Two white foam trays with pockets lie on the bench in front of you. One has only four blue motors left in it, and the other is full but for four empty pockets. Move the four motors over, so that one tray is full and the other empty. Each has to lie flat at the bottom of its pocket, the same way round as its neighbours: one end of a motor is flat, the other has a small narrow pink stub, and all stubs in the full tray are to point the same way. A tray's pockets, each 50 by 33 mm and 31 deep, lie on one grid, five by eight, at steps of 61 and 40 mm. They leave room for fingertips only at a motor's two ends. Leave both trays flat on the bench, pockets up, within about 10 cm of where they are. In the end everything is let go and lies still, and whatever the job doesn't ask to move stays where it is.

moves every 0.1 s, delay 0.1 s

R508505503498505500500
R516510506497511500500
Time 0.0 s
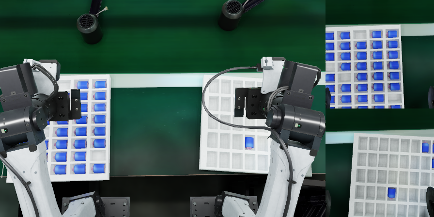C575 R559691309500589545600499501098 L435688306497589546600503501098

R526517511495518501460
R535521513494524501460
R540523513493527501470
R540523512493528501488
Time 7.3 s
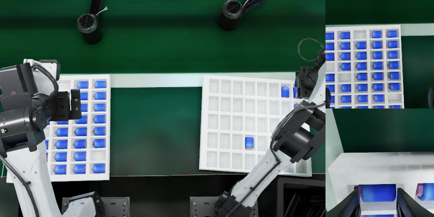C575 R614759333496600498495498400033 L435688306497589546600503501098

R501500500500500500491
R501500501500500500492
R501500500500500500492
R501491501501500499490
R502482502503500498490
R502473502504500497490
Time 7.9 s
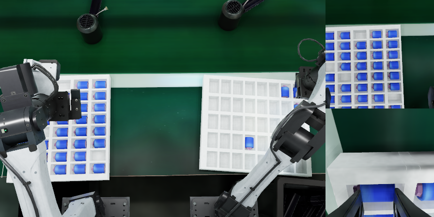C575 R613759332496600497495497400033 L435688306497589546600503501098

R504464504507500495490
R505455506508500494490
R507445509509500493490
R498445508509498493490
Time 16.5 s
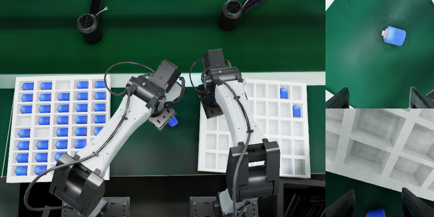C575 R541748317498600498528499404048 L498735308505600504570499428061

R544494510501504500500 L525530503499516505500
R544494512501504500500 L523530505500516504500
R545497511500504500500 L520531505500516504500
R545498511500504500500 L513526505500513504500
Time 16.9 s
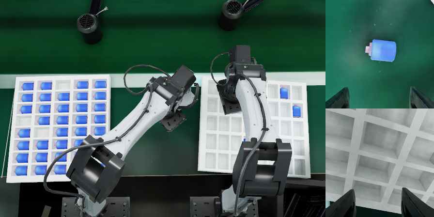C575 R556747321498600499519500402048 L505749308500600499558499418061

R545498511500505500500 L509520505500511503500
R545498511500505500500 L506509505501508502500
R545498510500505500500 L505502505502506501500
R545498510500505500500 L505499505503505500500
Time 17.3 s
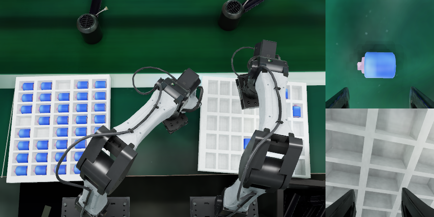C575 R568747324498600499512499401048 L506753308497600497553499415061

R546498510500505500500 L506498505503504500500
R546498510500505500500 L506498504503503499500
R546499509500505500500 L505498504502503500500
R546499509501505500500 L504498504
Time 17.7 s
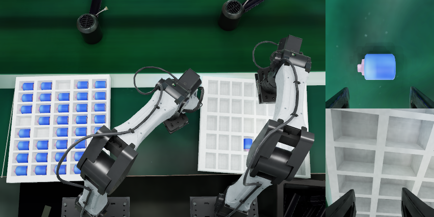C575 R582747328497600499504499400048 L506753309498600498551500414061

R546499509501505500500 L502499503
R544501508500505500500
R538503507500504500500
R532504505500503500500
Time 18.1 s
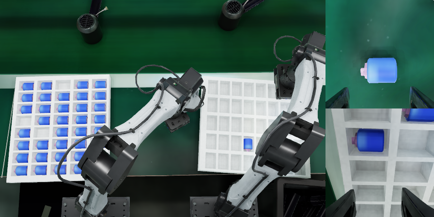C575 R595747331498600500497500400048 L507752310498600500550501414061

R522502503
R518504502500502500500
R516506502
R515507501
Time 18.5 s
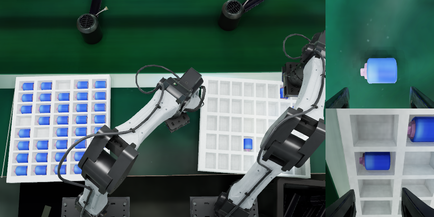C575 R600748333498600500495500400048 L507753310497600499550501414061

R512508500
R510508500
R508509499
R508511499
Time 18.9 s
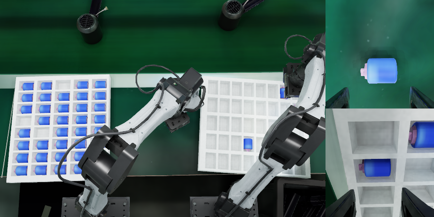C575 R601750333498600500494500400048 L507752310498600500550501414061

R506514497
R505516495
R505514494
R505511494
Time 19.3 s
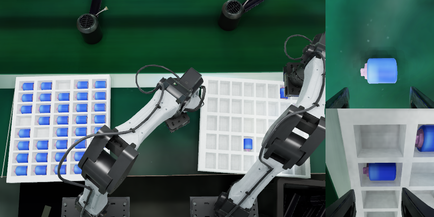C575 R601752334498600501494500400048 L507752310498600500550501414061

R505509495
R505508495
R504507496
R502504497
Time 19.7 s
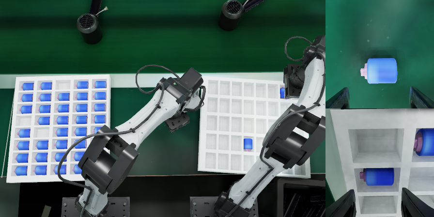C575 R603753333497600499494499400048 L507752310498600500550501414061

R501502499
hold
hold
hold
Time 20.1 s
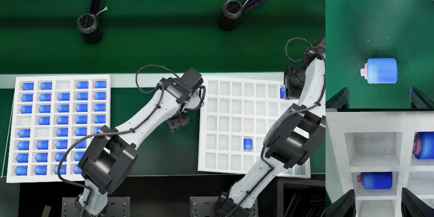C575 R603754332497600499495499400048 L507752310498600500550501414061

R500504500 L501504500
R500507501 L503508499
R499509500 L502510498
R499507500 L501508498
R499503500 L498509497
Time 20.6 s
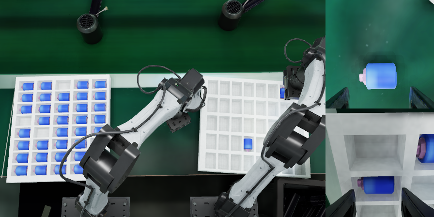C575 R603756333497600499495499400048 L508754310498600500550501413061

L498511497
L496514496
L495515494
L493513493498499502500
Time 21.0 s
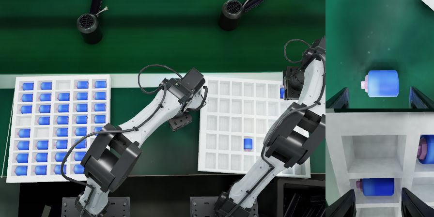C575 R603757332497600499495499400048 L509755312499600501550502413061

L493510492498499502500
L493508492498499502500
L494507493498499502500
L494507493
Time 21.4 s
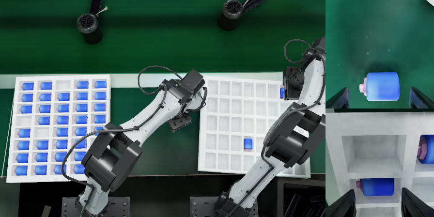C575 R603757332497600499495499400048 L509757311498600501550501413061

L495505495
L497503497
hold
hold
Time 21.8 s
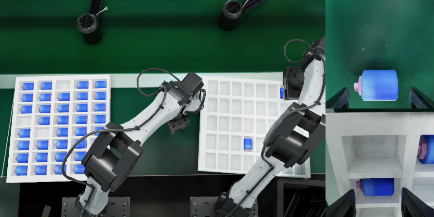C575 R603757332497600499495499400048 L508758310497600499550501413061

hold
R499503500499501500489
R499506499499501501489
R499508499498501501495
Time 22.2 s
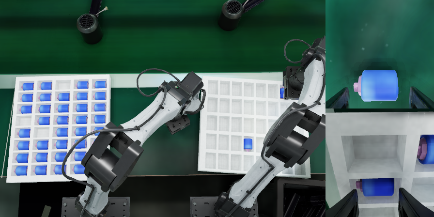C575 R603757332497600498494498400038 L508758310497600499550501414061

R499506499
R499504499
R499503499
R499503499
R499503499
R499503499
R499503499
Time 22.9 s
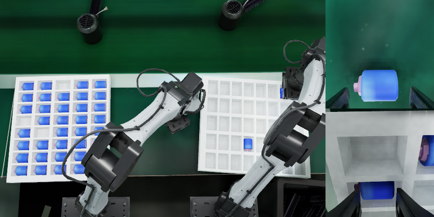C575 R603758332496600498494498400038 L508758310497600499550501414061

R499503499
R499502499
hold
hold
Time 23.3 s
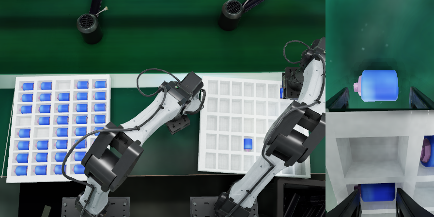C575 R603759332496600498493498400038 L508758310497600499550501414061

hold
R500500498499500500486 L500499500500500500464
R500500498499500500486 L500499500500500500464
R501500500500500500491 L500499500500500500483
R501500500500500500492 L500499500500500499489
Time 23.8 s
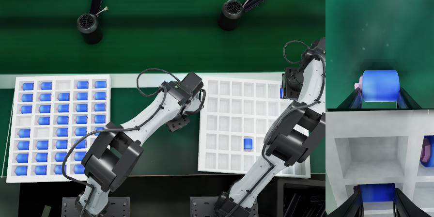C575 R603759332496600498493497400033 L508758310497600499550501414036

R500499500500500500492 L500499500500500499489
L500499500500500499489
R501490501502500498490 L502481502
R502481502504500497490 L504464504501500498490
R502472502505500496490 L504456507503497497490
R502463502507500495490 L506453512506495494490
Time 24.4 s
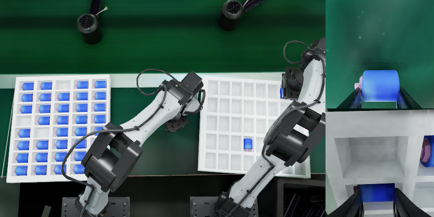C575 R603759332496600498493497400033 L507754308495600497550500414036

R503454504508500495490 L493458509506491495490
R505446507509500494490 L481464507505489496490
R496451508508498494490 L469473506504487497490
R487457510509496494490 L460483504503486498490
